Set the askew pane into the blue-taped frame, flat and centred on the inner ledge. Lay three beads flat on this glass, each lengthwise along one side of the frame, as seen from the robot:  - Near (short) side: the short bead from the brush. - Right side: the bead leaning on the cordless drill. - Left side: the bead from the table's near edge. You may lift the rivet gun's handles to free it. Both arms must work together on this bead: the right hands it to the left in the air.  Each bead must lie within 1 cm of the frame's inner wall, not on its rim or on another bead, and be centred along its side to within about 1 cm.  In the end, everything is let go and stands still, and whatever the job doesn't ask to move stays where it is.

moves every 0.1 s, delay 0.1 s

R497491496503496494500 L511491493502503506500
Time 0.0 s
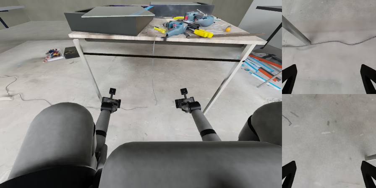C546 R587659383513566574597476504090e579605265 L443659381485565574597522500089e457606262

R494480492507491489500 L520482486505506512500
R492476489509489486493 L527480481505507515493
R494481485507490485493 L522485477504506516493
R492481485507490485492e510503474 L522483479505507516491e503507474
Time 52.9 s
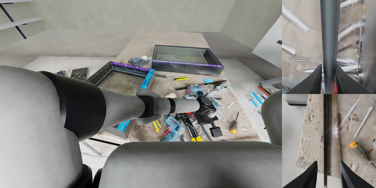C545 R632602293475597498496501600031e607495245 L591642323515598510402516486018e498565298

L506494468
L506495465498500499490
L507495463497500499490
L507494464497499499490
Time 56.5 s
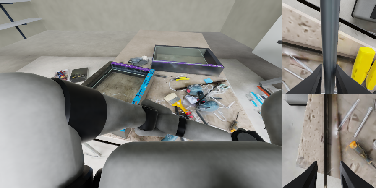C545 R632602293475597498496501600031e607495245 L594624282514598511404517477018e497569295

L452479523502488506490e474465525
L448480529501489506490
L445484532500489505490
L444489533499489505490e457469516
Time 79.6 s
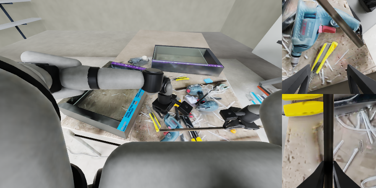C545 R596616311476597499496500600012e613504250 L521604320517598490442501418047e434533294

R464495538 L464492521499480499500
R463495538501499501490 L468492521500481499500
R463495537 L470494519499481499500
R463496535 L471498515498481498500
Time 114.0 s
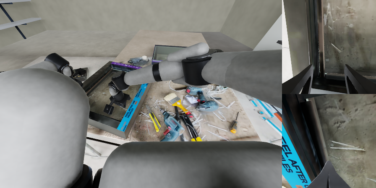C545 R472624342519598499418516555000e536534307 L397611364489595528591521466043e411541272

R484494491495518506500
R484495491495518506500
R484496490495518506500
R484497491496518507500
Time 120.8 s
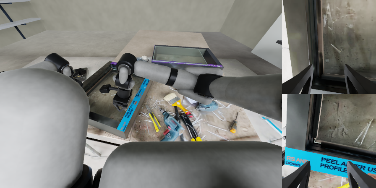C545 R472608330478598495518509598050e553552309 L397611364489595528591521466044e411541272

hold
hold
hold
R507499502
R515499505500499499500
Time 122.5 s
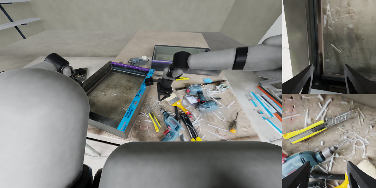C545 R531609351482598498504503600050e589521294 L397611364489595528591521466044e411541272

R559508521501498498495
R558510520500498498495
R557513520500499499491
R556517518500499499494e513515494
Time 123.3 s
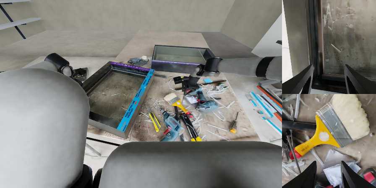C545 R576620368486599500498499600031e597528290 L397611364489595528591521466044e411541272

R542518514499499499494
R532517512
R521513509
R516511506499499500500
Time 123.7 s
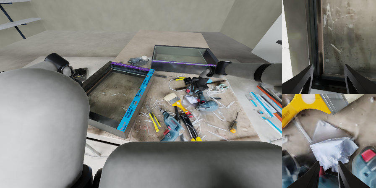C545 R592625374487599501498499600025e596534292 L397611364489595528591521466044e411541272

R506507502
R499504500
R497501499
R498500499
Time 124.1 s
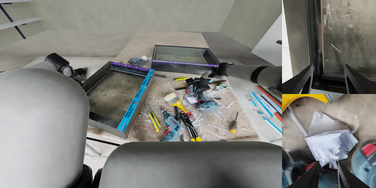C545 R593627375487599500497500600025e595536294 L397611364489595528591521466044e411541272

hold
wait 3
R501511501502497496500
R503523502504494491500
R500529501504492490500
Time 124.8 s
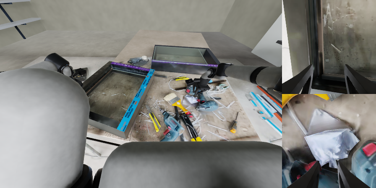C545 R594630376493600502492497600025e594537294 L397611364489595528591521466044e411541272

R499531499502493490500
R502521500502497494500
R500513500
R502510500
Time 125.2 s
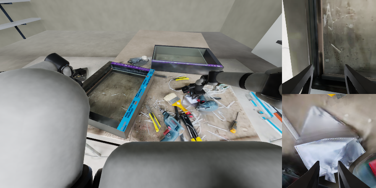C545 R593639375501600504485496599025e592541296 L397611364489595528591521466044e411541272

R502510500
R496506500500506500500
R491503500500512500500
R489502499500516500500
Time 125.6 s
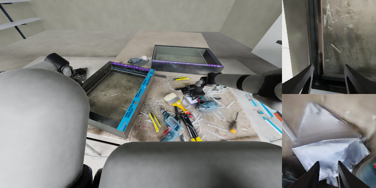C545 R595641376503600504495496600025e591543297 L397611364489595528591521466044e411541272

R486502499500514501500
R484502499500514501500
R484502499500514501500
R483502499500514501500
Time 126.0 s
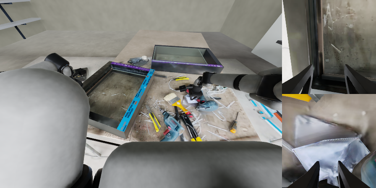C545 R592641376504600504517496598025e590543297 L397611364489595528591521466044e411541272

R483502499500514501500
R483502499500514501500
R482502499500514502500
R485496499500508502500
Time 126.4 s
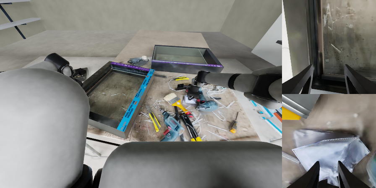C545 R588641375504600503538495592025e589543298 L397611364489595528591521466044e411541272

R490490499
R497477500
R502468500
R505454502500501499521
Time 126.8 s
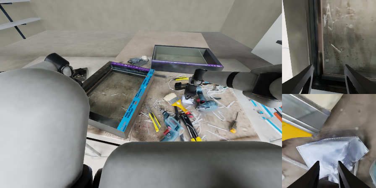C545 R584635375502600503539496592025e589540298 L397611364489595528591521466044e411541272

R504448501500501499521
R503465502501500499512e509482493
R503485501e506494495
R504501497
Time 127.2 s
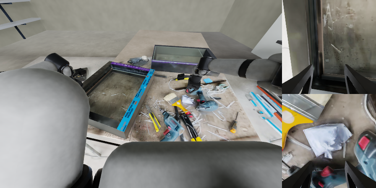C545 R584620377503600505538494592045e592532296 L397611364489595528591521466044e411541272

R503505495
R502502497
R502501497
R502500498
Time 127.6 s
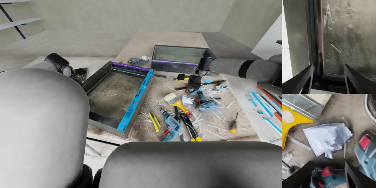C545 R585622376503600504539495592045e592533295 L397611364489595528591521466044e411541272

hold
hold
hold
hold
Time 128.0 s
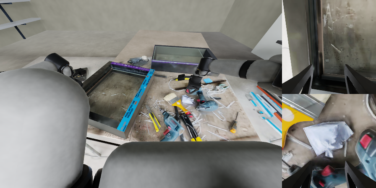C545 R585622376503600504539495592045e592533295 L397611364489595528591521466044e411541272

hold
hold
hold
hold
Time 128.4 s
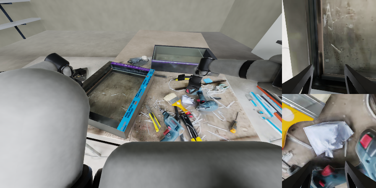C545 R585622376503600504539495592045e592533295 L397611364489595528591521466044e411541272

hold
hold
hold
hold
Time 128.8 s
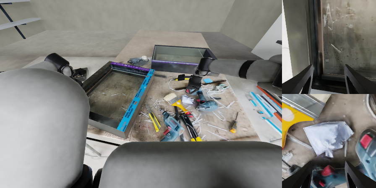C545 R585622376503600504539495592045e592533295 L397611364489595528591521466044e411541272

hold
hold
hold
hold
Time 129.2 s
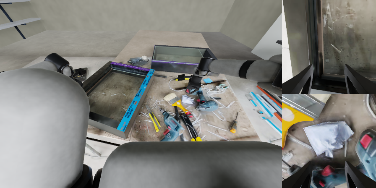C545 R585622376503600504539495592045e592533295 L397611364489595528591521466044e411541272

done
